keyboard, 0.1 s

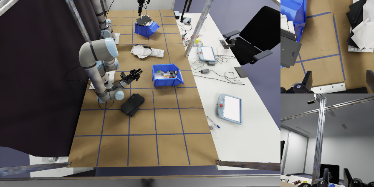R -8 787 689, 81 -37 46, 46 -10 -88, 28. L -8 649 1391, -9 100 3, -16 2 -99, 87. Camera 1018, -1 87 49, 100 1 0

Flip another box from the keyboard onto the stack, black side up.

R> w9 i3 q1 j3
